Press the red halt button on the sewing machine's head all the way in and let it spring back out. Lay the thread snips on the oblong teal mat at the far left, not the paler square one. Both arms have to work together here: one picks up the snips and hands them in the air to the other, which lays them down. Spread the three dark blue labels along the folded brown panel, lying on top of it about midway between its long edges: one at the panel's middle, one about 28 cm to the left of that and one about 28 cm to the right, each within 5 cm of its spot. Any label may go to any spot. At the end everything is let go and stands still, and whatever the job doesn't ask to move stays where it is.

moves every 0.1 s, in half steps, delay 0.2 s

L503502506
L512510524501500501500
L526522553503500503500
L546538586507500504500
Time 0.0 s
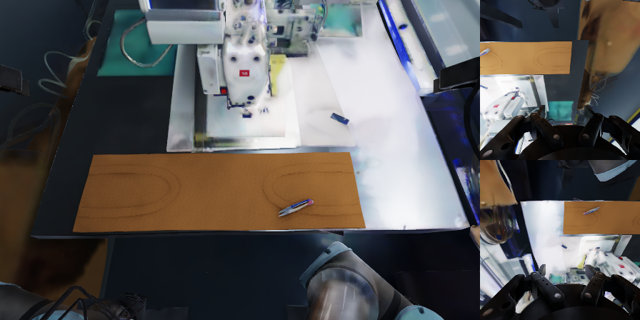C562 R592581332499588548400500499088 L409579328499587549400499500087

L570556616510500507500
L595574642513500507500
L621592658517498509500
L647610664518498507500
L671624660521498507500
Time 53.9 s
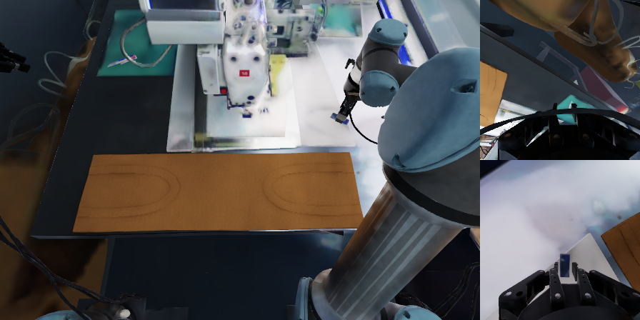C562 R585677386500600500448500414035 L352638402547582534441500581036

R500510497
R500508500
R500508500
R500506500
R500506500
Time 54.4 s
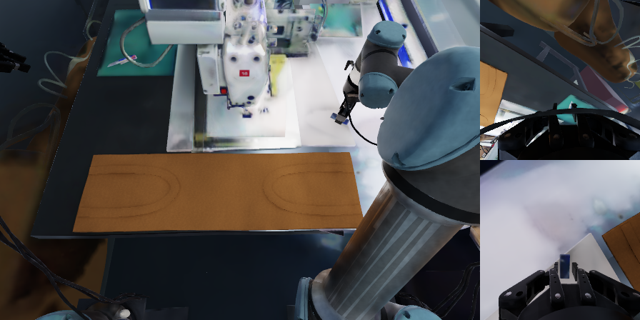C562 R585678386500600500448500414035 L352638402547582534441500581036

R500506500
R500506500
R500506500
R500506497
R500504497
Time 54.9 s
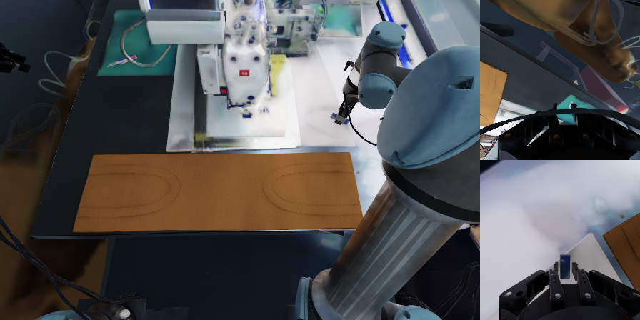C562 R585679386500600500448500414035 L352638402547582534441500581036

hold
hold
hold
hold
R500500500
hold
R500502500
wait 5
R500498500
R500492500
R500492500
R500494500
R500494500
R500494503
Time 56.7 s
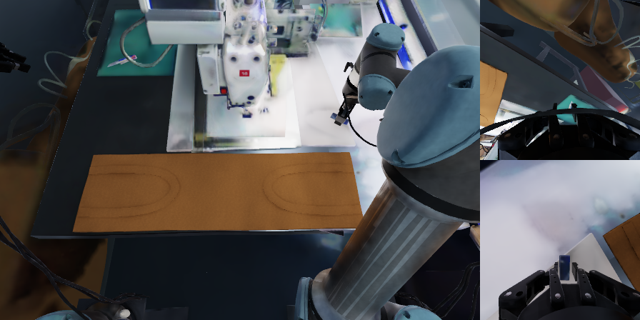C562 R585680386500600500448500414035 L352638402547582534441500581036

R500494503
R500494503
R500494503
R500496503
hold
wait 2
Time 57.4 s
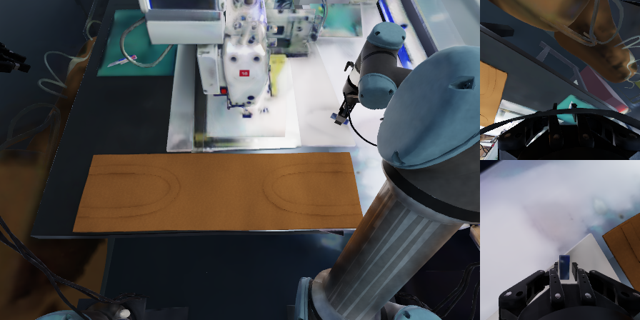C562 R585679386500600500448500414035 L352638402547582534441500581036

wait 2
R500500500500500500483
R500500500500500500483
R500500500500500500483
hold
R500500500500500500494
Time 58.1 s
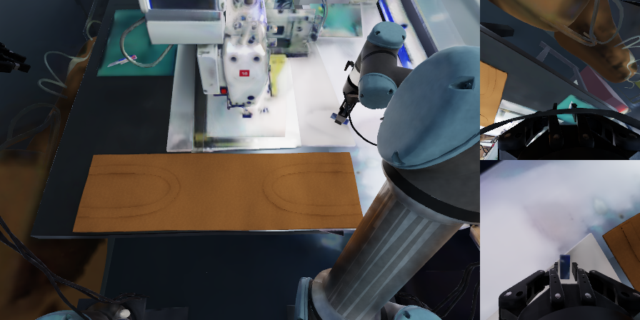C562 R585679386500600500448500414024 L352638402547582534441500581036

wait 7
R500494500
R500488500
R496478501
R493468504
R491460505
R491466505
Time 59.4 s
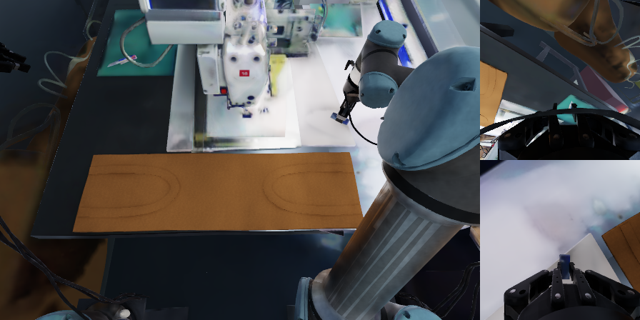C562 R585677386500600500448500414021 L352638402547582534441500581036

R493474504
R497484503
R499490501
R499494501
hold
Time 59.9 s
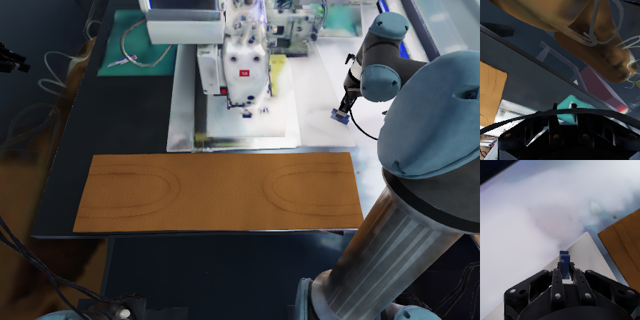C562 R584673387500600500448500414021 L352638402547582534441500581036

hold
hold
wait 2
R495500486500496500490
R477496453500486500490
R454494403499472499490
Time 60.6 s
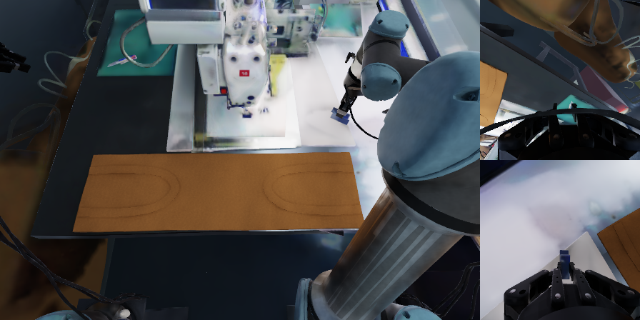C562 R584672387500600500448500414021 L352638402547582534441500581036

R428492344499456499490
R408496292499442499490
R396504250500434500490
R418508296500446500490
R418518285500444500490
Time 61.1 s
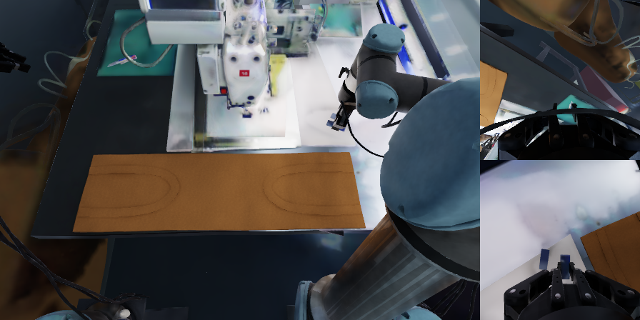C562 R575671367500600500466500406021 L352638402547582534441500581036

R425526289500446500490
R429532296500448500490
R443530331500458500490
R461524382500470500490
R477516427500482500490
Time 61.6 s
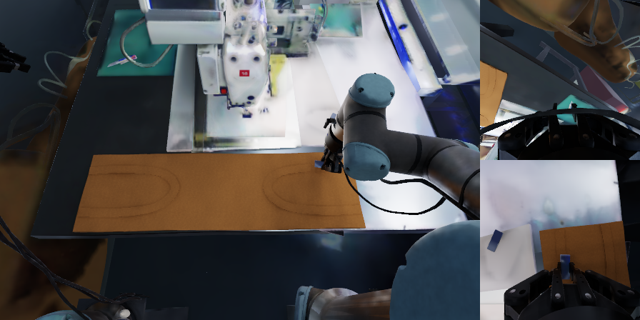C562 R563674335500600500494500400021 L352638402547582534441500581036

R488510462500490500490
R495506480
R497504491
R499502496
hold
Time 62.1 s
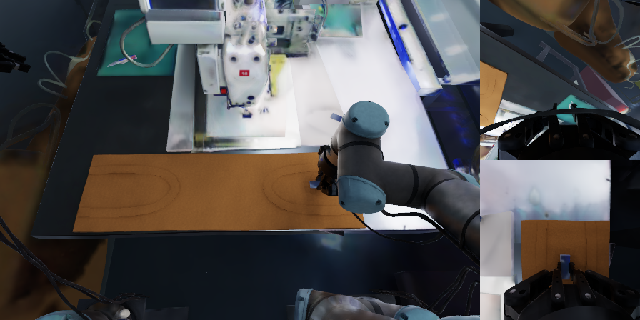C562 R560676327500600500501500400021 L352638402547582534441500581036

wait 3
R500510500
R500518500
R500522500
R500524500
R500522500
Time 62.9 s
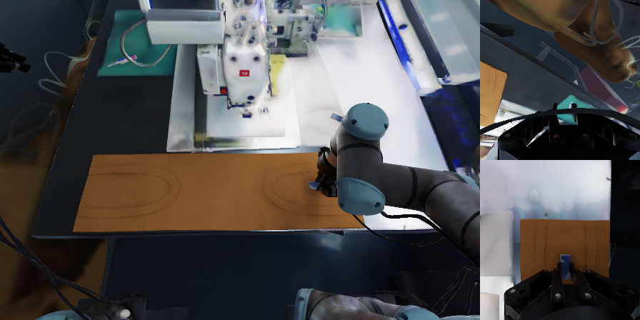C562 R560677326500600501502501400021 L352638402547582534441500581036

R500520500
R500516500
R500512500499500501514
R500508500499500501512
R501506499499500501512
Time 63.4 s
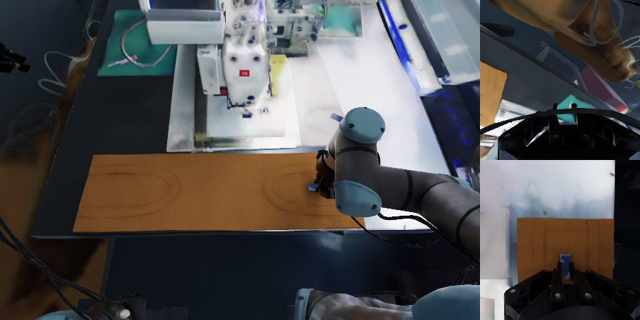C562 R560680327500600500502500400021 L352638402547582534441500581036

R501502499500502500512
R501490499500502500508
R500476500
R500464500
R501456501
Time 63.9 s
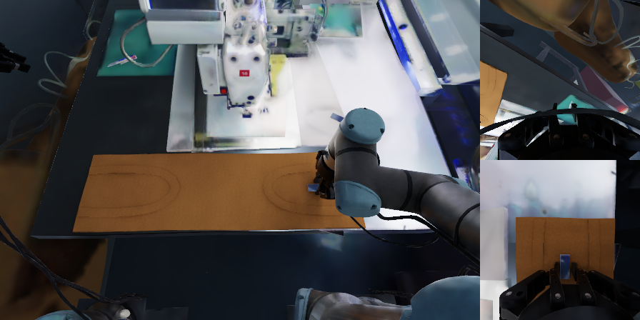C562 R560680326500600500501500400033 L352638402547582534441500581036

R501452501
R501462501
R501472501
R500482503
R500490503
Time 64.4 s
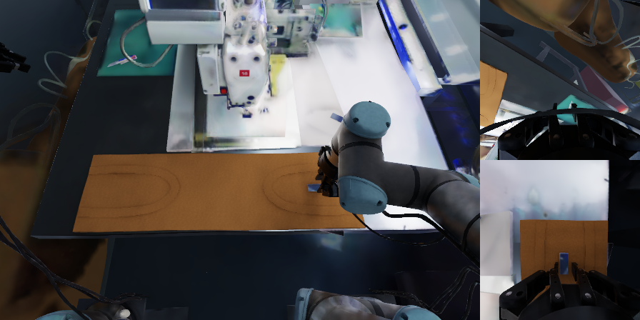C562 R560674326500600500501500400033 L352638402547582534441500581036

R500494503
R500496503
hold
hold
hold
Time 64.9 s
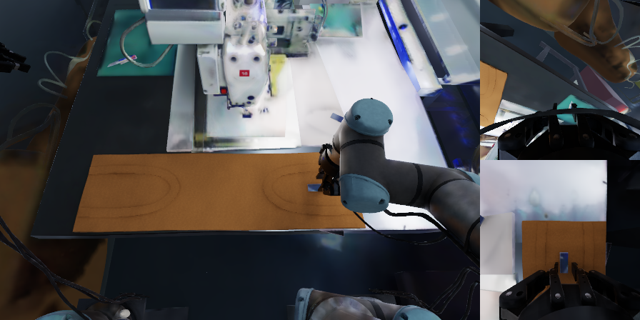C562 R560673326500600500501500400033 L352638402547582534441500581036

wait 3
R504498513500502500500
R516492551500512500500
R536486607500526500500
R560484667500542500500
R583486719500558500500
R602498754499568501500
R585502704499554501500
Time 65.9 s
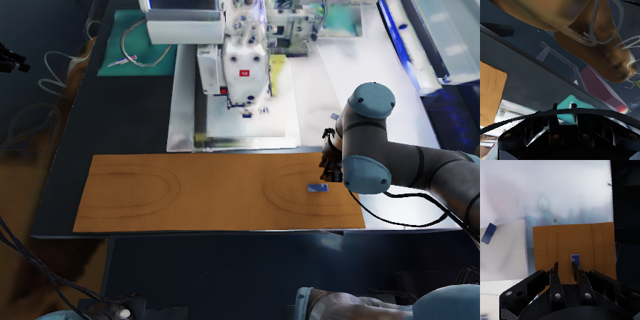C562 R565671341500600501489501401033 L352638402547582534441500581036

R592516706499556501500
R592528694499554501500
R593534683500552500500
R578534650500542500500
R556526602500530500500
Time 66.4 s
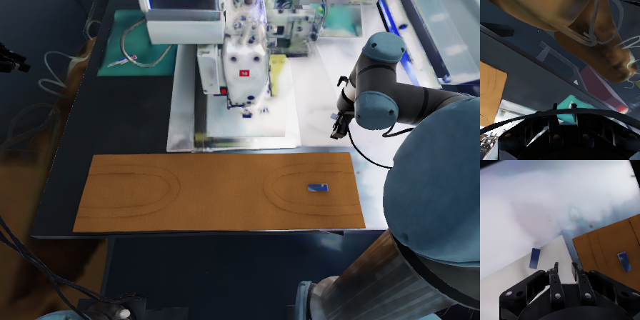C562 R578672373500600500460500408033 L352638402547582534441500581036

R534518559500518500500
R518512530500510500500
R510508513
R506506506
R503504503
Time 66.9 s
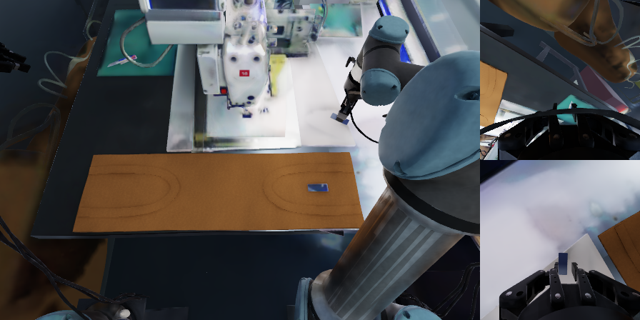C562 R585675386500600501449501414033 L352638402547582534441500581036

R503504500
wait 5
R499504499
R497506500
R499508501
R499510501
R499510501
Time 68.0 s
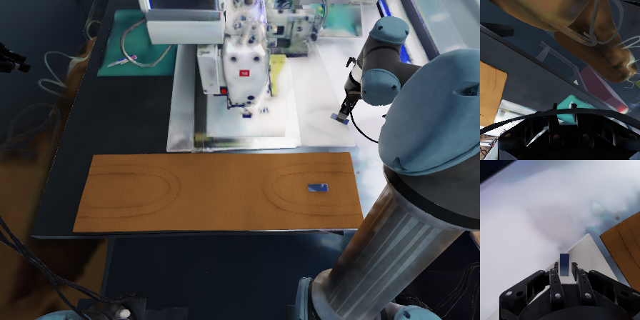C562 R586676386500600501448500415033 L352638402547582534441500581036

R499510501
R497510500
R497510500
R497510500
R497508500
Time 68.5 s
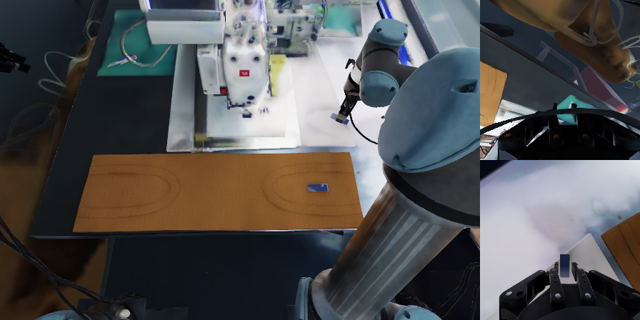C562 R586677386500600501448500415033 L352638402547582534441500581036

R497508500
R497508500
R499508501
R499508501
R499506501
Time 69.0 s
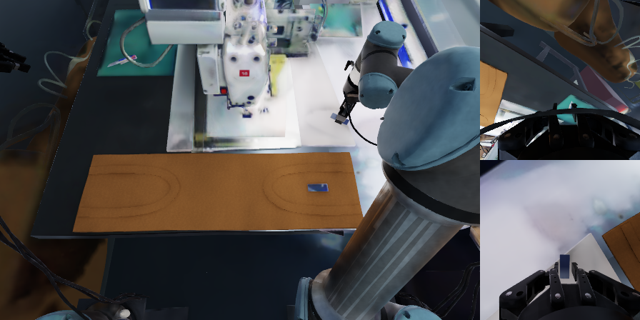C562 R585678386500600501448500415033 L352638402547582534441500581036

R499506501
R497506500
R497506500
R497504500
hold
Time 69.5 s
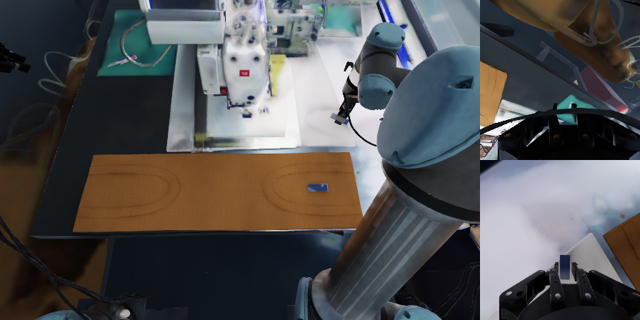C562 R585679386500600501448500415033 L352638402547582534441500581036

hold
hold
R499498501
R499496501
hold
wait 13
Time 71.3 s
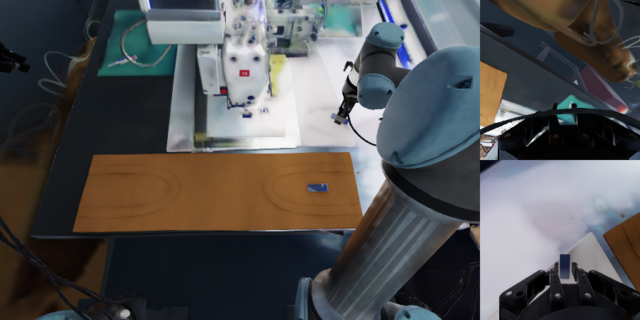C562 R585679386500600501448500415033 L352638402547582534441500581036

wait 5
R500500497497500500484
R500500497497500500484
R500500497497500500484
hold
R501500501500500500494
hold
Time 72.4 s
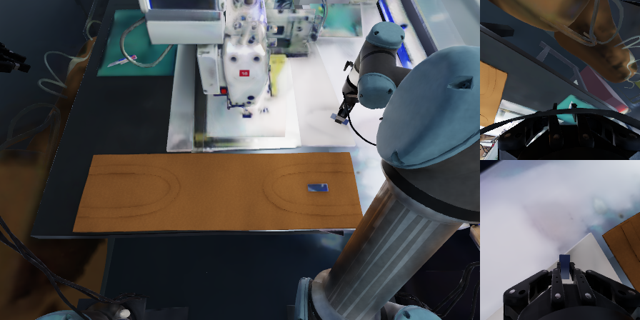C562 R585679386500600500448500415021 L352638402547582534441500581036

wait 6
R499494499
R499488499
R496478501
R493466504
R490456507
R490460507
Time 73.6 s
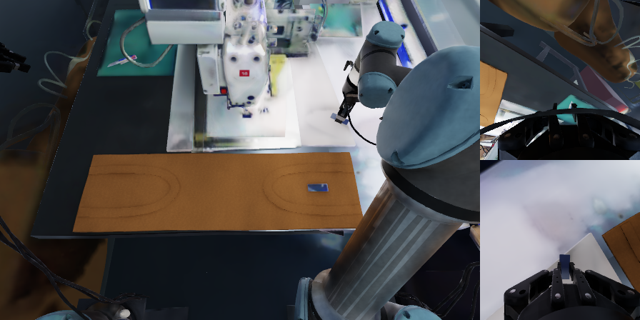C562 R585678386500600499448499415021 L352638402547582534441500581036

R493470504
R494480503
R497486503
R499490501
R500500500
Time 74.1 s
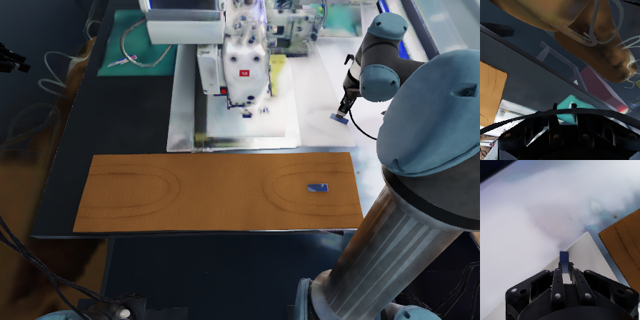C562 R584674387500600499448499415017 L352638402547582534441500581036

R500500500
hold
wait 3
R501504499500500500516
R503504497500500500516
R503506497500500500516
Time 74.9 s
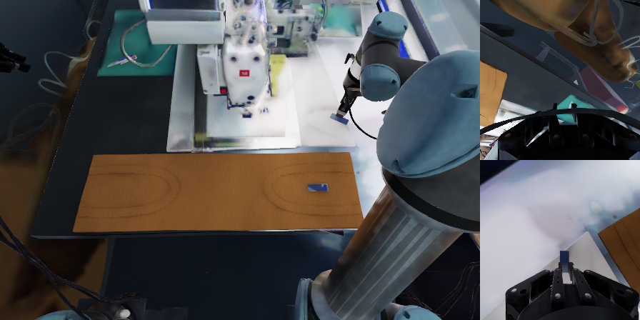C562 R584674387500600500448500415017 L352638402547582534441500581036

R504506496500500500516
R506506497500500500505
R506508497
R506508497
R506508497
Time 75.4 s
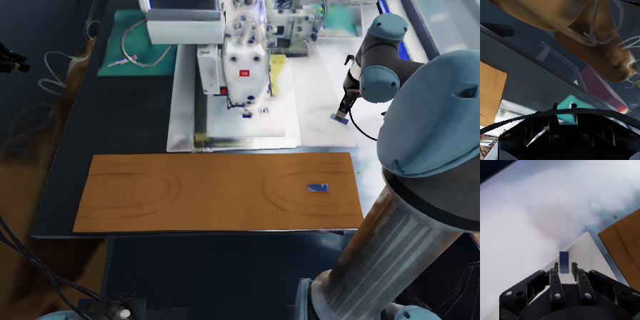C562 R584674386500600500448500415033 L352638402547582534441500581036

R506508497
R504506499
R504506499
R503504500
R501504499
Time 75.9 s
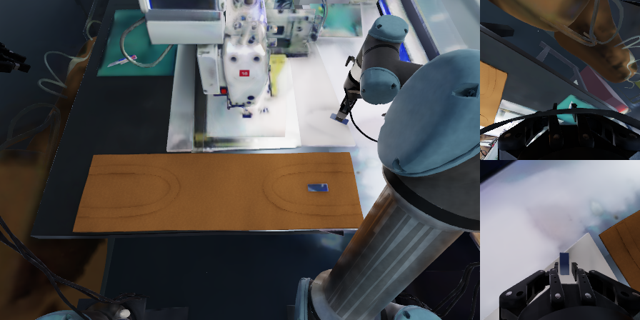C562 R585675386500600500448500415033 L352638402547582534441500581036

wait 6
R500502500
R500506500
R500508500
R500510500
R499512501500498500500
R499510501
R499510501
R497510500
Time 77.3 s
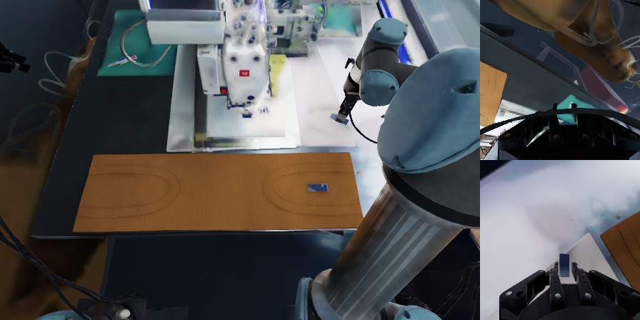C562 R585677386500600500448500414033 L352638402547582534441500581036

R499508499
R499508499
R497508500500498500500
R497508500
R497508500
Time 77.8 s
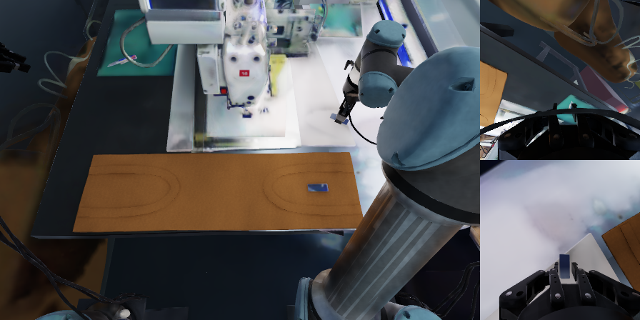C562 R585678386500600500449500414033 L352638402547582534441500581036

R497508500
R499506501
R499506501
R499506501
R499504501
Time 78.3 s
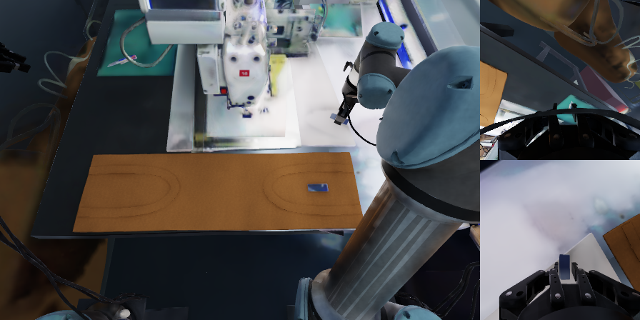C562 R585679386500600500449500414033 L352638402547582534441500581036

R499504499
hold
hold
R500500500
hold
hold
hold
R500498500
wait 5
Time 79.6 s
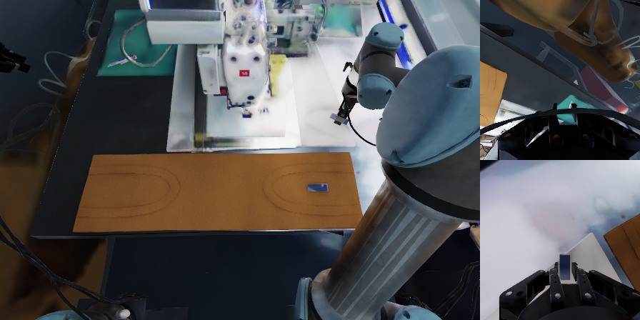C562 R585680386500600500449500414033 L352638402547582534441500581036

hold
hold
hold
hold
hold
hold
hold
R500498500
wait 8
R500500500500500500484
R500500500500500500484
R500500500500500500484
hold
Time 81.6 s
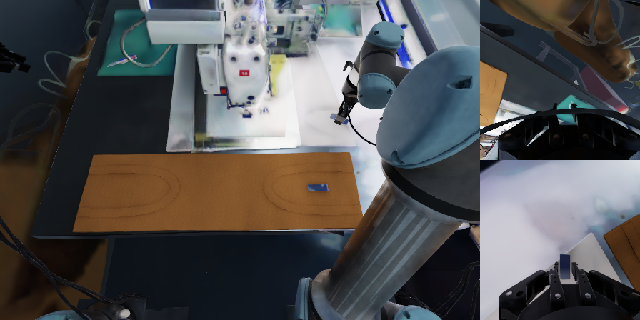C562 R585679386500600500449500414033 L352638402547582534441500581036

R500500500500500500495
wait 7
R500494500
R500488500
R497476503
R494466506
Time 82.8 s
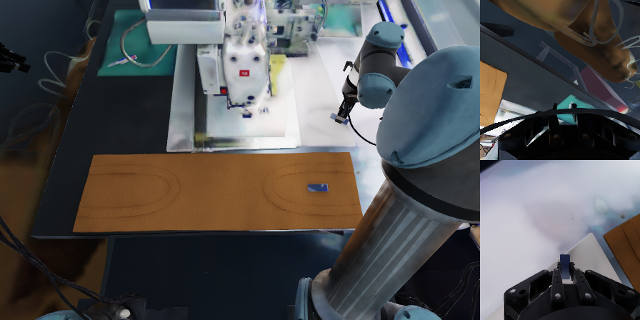C562 R585679386500600500449500414021 L352638402547582534441500581036

R490460507
R490466507
R491474505
R494484503
R497490503
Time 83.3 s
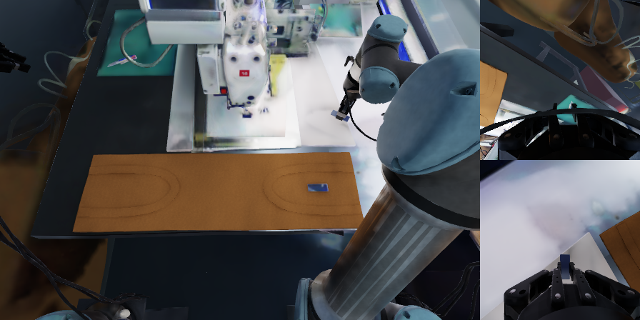C562 R584674387500600500449500414021 L352638402547582534441500581036

R499494501
R499496501
hold
hold
hold
